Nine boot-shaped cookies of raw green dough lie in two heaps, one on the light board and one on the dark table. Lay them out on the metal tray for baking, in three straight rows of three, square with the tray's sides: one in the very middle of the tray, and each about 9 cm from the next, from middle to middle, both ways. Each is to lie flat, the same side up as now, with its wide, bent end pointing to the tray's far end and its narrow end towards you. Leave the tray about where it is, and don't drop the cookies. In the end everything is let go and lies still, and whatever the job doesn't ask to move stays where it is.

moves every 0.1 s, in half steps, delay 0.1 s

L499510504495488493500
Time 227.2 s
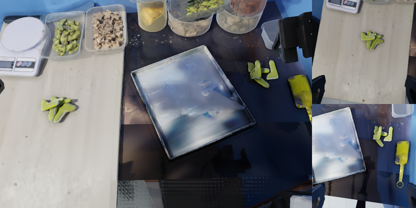C563 R560604324491589545599504513090 L417600305494588548599499514090

L500518510491476484500
L498540520486464479495
L499554526484458476495
L502564531484456476492
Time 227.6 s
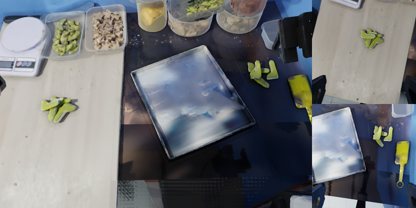C563 R560604324491589545599504513090 L416605308496591542596492527085

L501576535484454476494
L500582541484452478492
L499582545486452481495
L499580545487450483492
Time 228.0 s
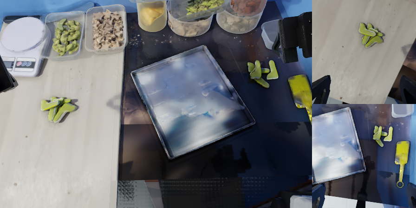C563 R560604324491589545599504513090 L416618314499595533586485548075

L497580544487450483494
L498554530490462488500
L498556530490462490494
L500562531488460489495
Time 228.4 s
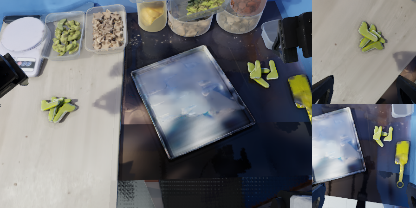C563 R560604324491589545599504513090 L415628320500596527574482565067

L501578537484454489492
L501588537480452486495
L500586539480450488492
L500580541482450490494
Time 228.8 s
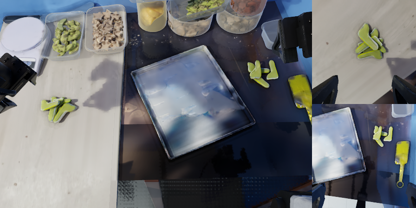C563 R560604324491589545599504513090 L415642326502598518557484581058

L499568543485452493492
L499556536487456495494
L499546526488462498500
L499526516492474500500
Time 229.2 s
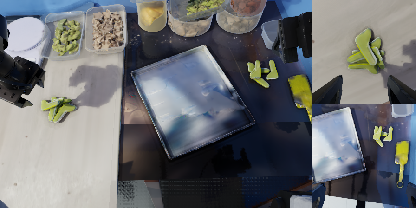C563 R560604324491589545599504513090 L414653333503599511537488592050

L502524511490476500500
L502522509490476500500
L502524509488478500500
L504526503486480499500
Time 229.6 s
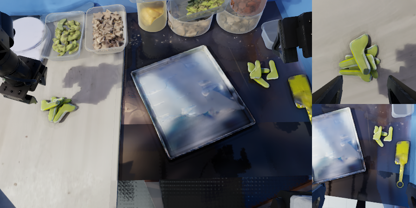C563 R560604324491589545599504513090 L414656336503599510527489596050

L502522500486482499500
L504516493488486500500
L504516489484482499500
L504518489482478498500
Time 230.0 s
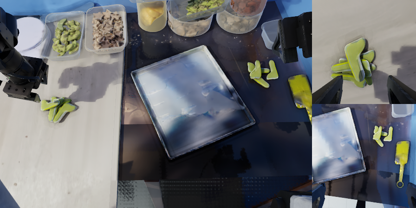C563 R560604324491589545599504513090 L414659338503600509519490598050

L506522491478472497500
L507518485480478498500
L508512479482486500500
L507506475484492501500
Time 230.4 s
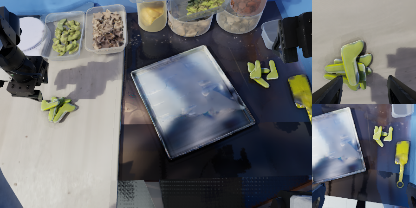C563 R560604324491589545599504513090 L413661339504600506508494599050

L506504479485496501500
L504504480487498501500
L504506480487500501500
L506506483488500500500
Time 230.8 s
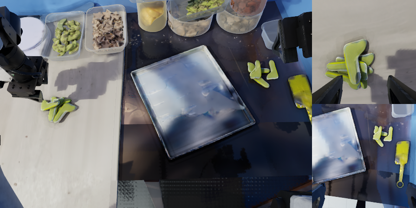C563 R560604324491589545599504513090 L414661338503600504507496600050

L505506487492500500500
L502502492
L501500496
hold
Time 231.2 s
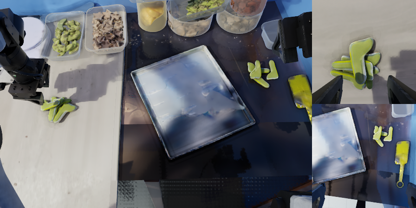C563 R560604324491589545599504513090 L414661337503600500507500600050

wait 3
L490522498500502500500
L482540498500504500500
L478548497
L475550501502506500500
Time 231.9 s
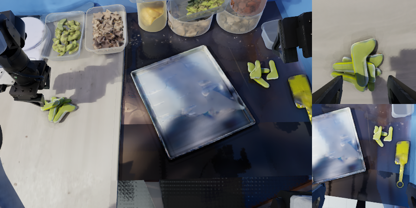C563 R560604324491589545599504513090 L414665336503600498507501600050

L471544502504506501500
L471538504504506501500
L474534507504506501500
L480526506504506501500
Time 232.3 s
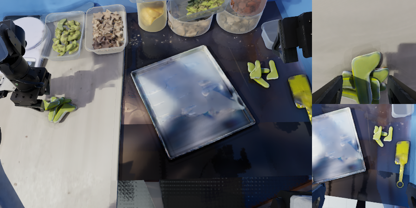C563 R560604324491589545599504513090 L411670336503600499509501600050

L485524503
L487524501
L487526501
L490530500
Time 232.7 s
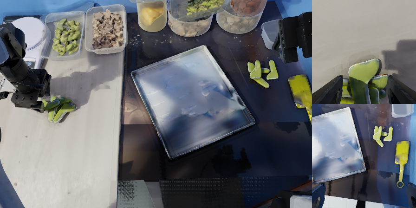C563 R560604324491589545599504513090 L411672336503600500510500599050

L490528500
L490522500
L487516501
L489512502
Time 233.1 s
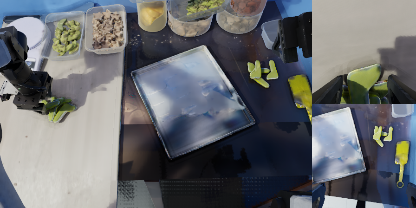C563 R560604324491589545599504513090 L411674336503600500510500599050

L490512500
L490512498
L490512498
L490510498
